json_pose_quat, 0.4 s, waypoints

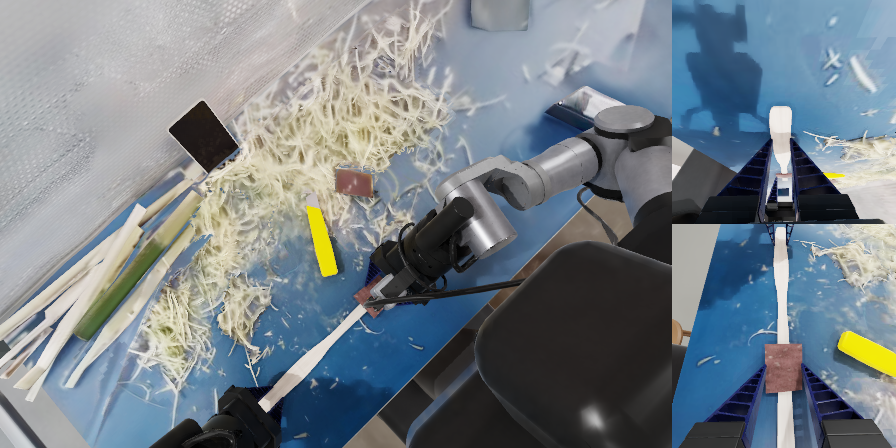R 213 19 15, 1 63 -78, 100 0 1, 51. L 211 281 12, 0 -38 -93, 100 -1 0, 26. Camera 231 95 979, 13 -11 -98, -69 -72 -1
{"right": {"position": [0.213, 0.019, 0.015], "rotation": [0.232, -0.664, -0.670, -0.240], "gripper": 0.051}, "left": {"position": [0.211, 0.281, 0.012], "rotation": [0.135, 0.696, 0.692, -0.137], "gripper": 0.026}}

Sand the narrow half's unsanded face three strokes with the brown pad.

{"right": {"position": [0.212, -0.008, 0.011], "rotation": [0.227, -0.672, -0.665, -0.232], "gripper": 0.010}, "left": {"position": [0.211, 0.282, 0.012], "rotation": [0.139, 0.696, 0.692, -0.134], "gripper": 0.000}}
